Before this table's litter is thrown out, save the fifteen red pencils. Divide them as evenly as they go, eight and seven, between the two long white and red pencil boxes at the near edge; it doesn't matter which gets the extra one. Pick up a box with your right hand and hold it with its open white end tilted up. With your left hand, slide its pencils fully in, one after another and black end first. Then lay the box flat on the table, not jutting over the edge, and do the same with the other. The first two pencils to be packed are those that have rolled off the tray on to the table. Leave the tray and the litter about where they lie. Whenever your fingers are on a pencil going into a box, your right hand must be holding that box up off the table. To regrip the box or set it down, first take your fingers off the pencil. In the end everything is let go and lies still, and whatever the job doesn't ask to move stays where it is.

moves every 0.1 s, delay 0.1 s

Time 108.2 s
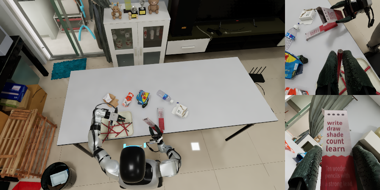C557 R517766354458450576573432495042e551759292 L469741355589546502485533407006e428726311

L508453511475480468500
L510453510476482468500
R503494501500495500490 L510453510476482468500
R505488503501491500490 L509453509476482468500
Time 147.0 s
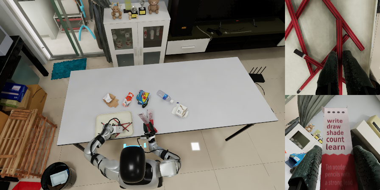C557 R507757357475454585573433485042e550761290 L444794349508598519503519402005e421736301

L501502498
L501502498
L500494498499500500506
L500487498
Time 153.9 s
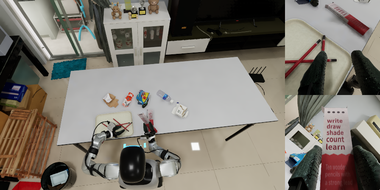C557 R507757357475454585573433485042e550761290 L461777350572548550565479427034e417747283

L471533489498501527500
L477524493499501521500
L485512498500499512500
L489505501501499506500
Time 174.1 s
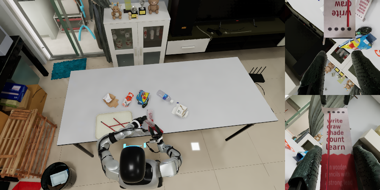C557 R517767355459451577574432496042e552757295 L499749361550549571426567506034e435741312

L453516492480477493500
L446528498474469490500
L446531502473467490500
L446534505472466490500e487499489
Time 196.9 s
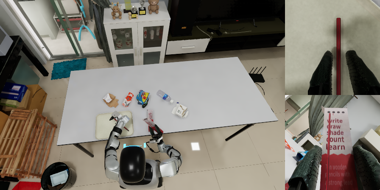C557 R517767355459451577574432496042e552757295 L448793374462588528565504576018e451746316

L494515503
L498511501
L499508500
L499508498
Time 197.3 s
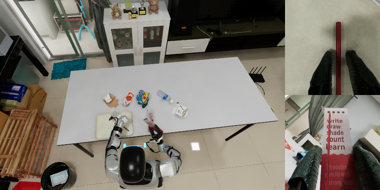C557 R517767355459451577574432496042e552757295 L447796376461588529565503576017e453744317

L499508497
L500508496498500500483
L500508495498500500483
L502508495498501499494
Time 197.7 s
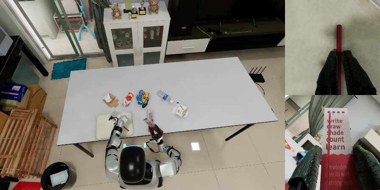C557 R517767355459451577574432496042e552757295 L446795376460587529564504576005e453744318

L503508496
L503508496
L503508495
L503500495498501499507
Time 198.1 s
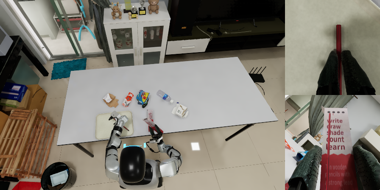C557 R517767355459451577574432496042e552757295 L446795376460587529564504576004e453744318

L503492495
L508473498506504495500
L513455502515507491500e479522484
L524445505526513486500e477529476
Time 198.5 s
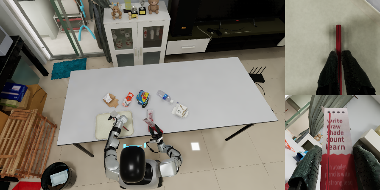C557 R517767355459451577574432496042e552757295 L446791375463587532566501575005e449746315

L525438510535515483500
Re498503496 L522436510539516482500
Re498503495 L527437509539518480500
L529438507539518480500
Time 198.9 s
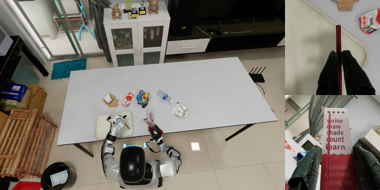C557 R517767355459451577574433496042e552758295 L454772377486572567575464555004e441755306

R502500501 L527439506539517480500e494515480
L524439505539516480500e499514482
L520439505539515481500
R495496501499502500490 L519440504538516481500
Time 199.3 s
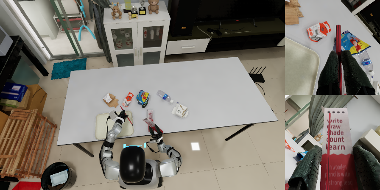C557 R517767355459450577574433496042e551758294 L465750380520528594569428507004e439760300

R490492502499505500490 L518441503538516481500
R484484504499509502490 L517443503537515481500
R482479506498512503490 L516447502536515481500
R481478505498512503490 L514451502533513483500
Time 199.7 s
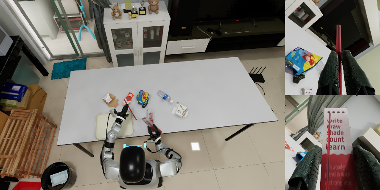C557 R512764356465452581573432492042e551760291 L474729381541477588547422458004e442761300

R483479505498511502490 L512458501530512485500
R488485504499509501490 L509471501522509489500
R492489503499506501490e489506493 L506482501515507492500
R496494501500503501490 L502492500507503496500
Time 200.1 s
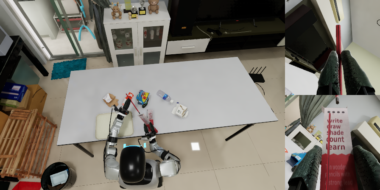C557 R508759357474454585573433486042e549762288 L477716382545448573531433433004e446759305

R498495500 L501498500503501498500
R498496499
R498497499
R498497499 L500499498
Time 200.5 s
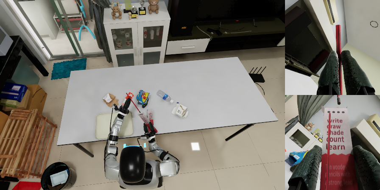C557 R507758357476454586573433484042e547762287 L478716382545444570529435430004e447758307

R498497499 L500498498
R499497499 L500498498
R499499499
hold
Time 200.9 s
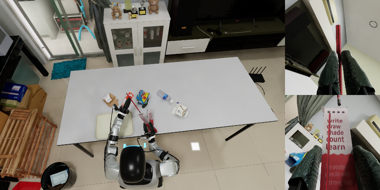C557 R507757357476454585573433484042e547762287 L478715382545444569528435429004e447758307

hold
hold
hold
L500500499501499499500
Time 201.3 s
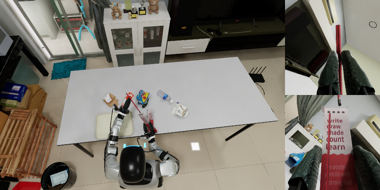C557 R507757357476453585573434484042e547762287 L478715381545443569528435429004e448758306

L501500497503497499500
L503502496503497500500
L505504495503498501500
L507508494
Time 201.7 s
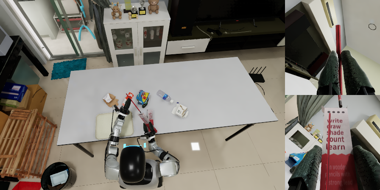C557 R507757357476453585573434484042e547762287 L478716381542441569528436429004e449759306

L509511492
L511512491
L511511491
L513513490
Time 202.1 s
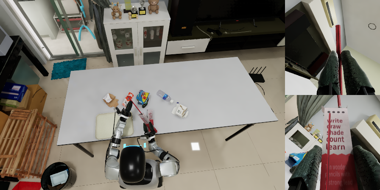C557 R507758357476453585573434484042e547762287 L481720378542441569529436428004e450762303

L514515490
L521525484
L527533480
L522527483
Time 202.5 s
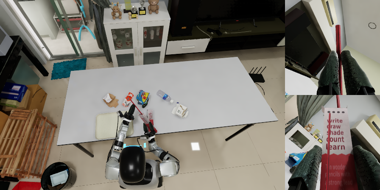C557 R507758357476453585573434484042e547763287 L486727374541441569528436429004e453765299

L516517488
L508508494501500503531
L506505497500501502531
L505503498500501502519
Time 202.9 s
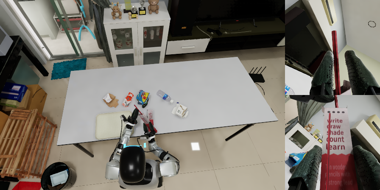C557 R507758357476453585573434484042e547763287 L490732370542441569529437428031e456768295

L504503498
L504503499
L504502499
L503502499
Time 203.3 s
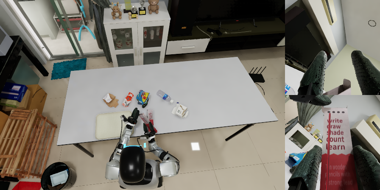C557 R507758357476453585573434484042e547763287 L490733370542441569530437428034e456768295

L491500497
L480497495
L457494492
L438492492
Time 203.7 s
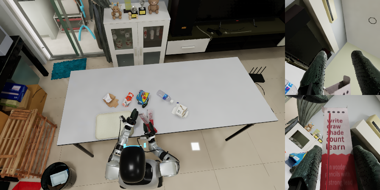C557 R507758357476453585573434484042e547763287 L487734369544442569531438428034e452768293

L432492491
L436490491501501496500
L450491493501500496500
L462493496501500496500
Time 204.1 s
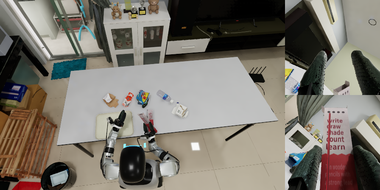C557 R507758357476453585573434484042e547763287 L464732365545442569530438428034e439766288

L477495498
L486497500
L492498500
L493498501
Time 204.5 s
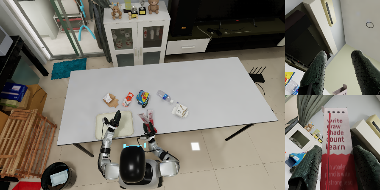C557 R507758357476453585573434484042e547763287 L460731365544441568528437427034e437765287

L493498501
L493498501
L494499500
L496500500
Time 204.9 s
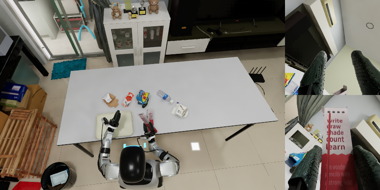C557 R507758357476453585573434484042e547763287 L459731365543441568529437427034e436765287

hold
hold
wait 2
R507504506494501504490
R513508511488503509490
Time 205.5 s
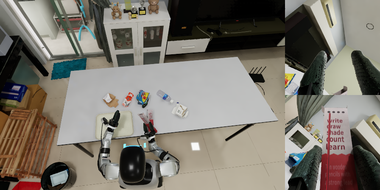C557 R507758357476454586573433484042e547763286 L458731365543441568529437428034e436765287

R523513520480505516490
R530515525476507519490
R533518528473507521490
R533519528473507522490
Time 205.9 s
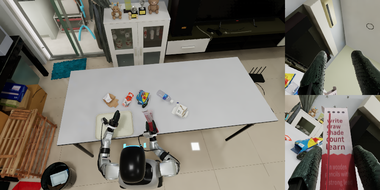C557 R515764365489476597584446496042e548763285 L458731365543441568529437428034e436765287

R532519528473507523490
R532519527472507522490
R531518527472506522490
R531519526472506522490
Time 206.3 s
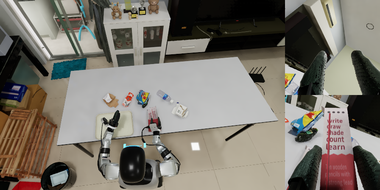C557 R526772374500509600595469503042e548762288 L458731365543441568529437428034e436765287

R531524525472506522490
R530528524471507521490
R525534517474506516490
R519537510478504511490
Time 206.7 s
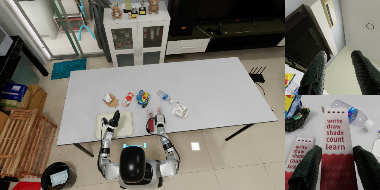C557 R535781383502541591600493501042e547759296 L458731365543441568529437428034e436765287

R511534504484502506490
R507528503489501503490
R504520502494501502490
R502514502
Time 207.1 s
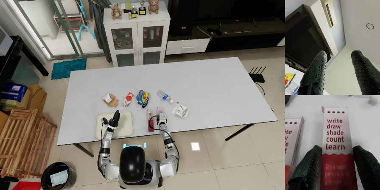C557 R538792383501555583600497500042e546757300 L458731365543441568529437428034e436765287

R500507503
R500503504
R500502503
R500503502
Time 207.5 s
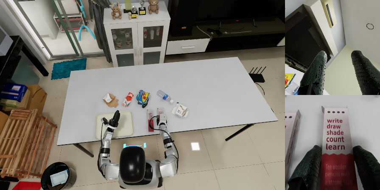C557 R538795383501555583600499499042e545757301 L458731365543441568529437428034e436765287

R500502500500499499521
R500502500500499499521
R499502499499499500518
R499499501
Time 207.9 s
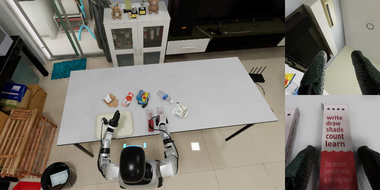C557 R538796383501555583600499499061e545757301 L458731365543441568529437428034e436765287

R499498502
R499498502
R500498501
R501489500
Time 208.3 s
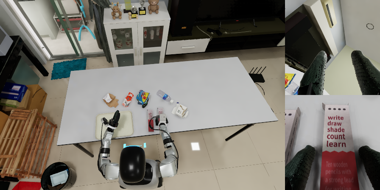C557 R538796383500556583600499500061e545757301 L458731365543441568529437428034e436765287

R500481499
R505470495
R512463491
R524464484
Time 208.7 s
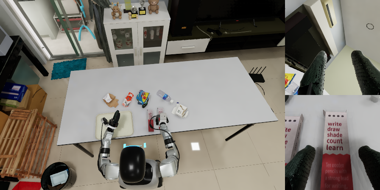C557 R540788382500556583600498501062e549756299 L458731365543441568529437428034e436765287

R531468478
R533473478
R529474481
R521480486
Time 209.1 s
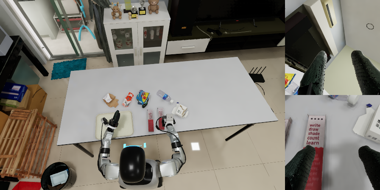C557 R551779374501557582600498500062e557755294 L458731365543441568529437428034e436765287

R517485490e507499490
R510490495e502501495
R508494498
R506497500
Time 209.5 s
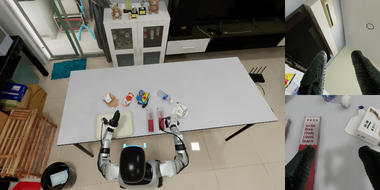C557 R554776372499556583600500501062e560755291 L458731365543441568529437428034e436765287

R505498500
R505498500
R505498500
R504499500
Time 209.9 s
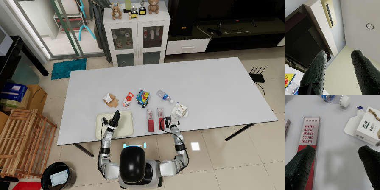C557 R555776372499556583600500501062e560755291 L458731365543441568529437428034e436765287

R502499500
hold
hold
hold
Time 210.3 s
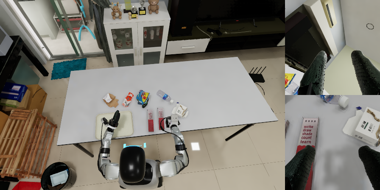C557 R555776372500556583600500500062e560755291 L458731365543441568529437428034e436765287

hold
hold
hold
hold
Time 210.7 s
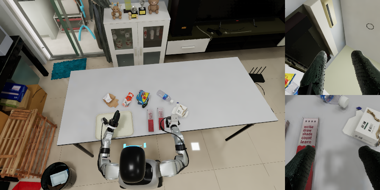C557 R555775372500556583600499501062e560755291 L458731365543441568529437428034e436765287

hold
hold
hold
hold
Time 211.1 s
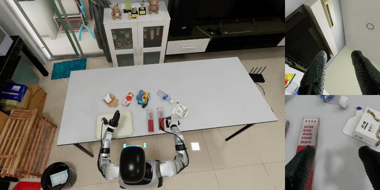C557 R555776372500556583600499501062e560755291 L458731365543441568529437428034e436765287

hold
hold
hold
hold
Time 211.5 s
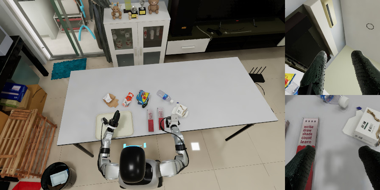C557 R555775372500556583600499501062e560755291 L458731365543441568529437428034e436765287

done
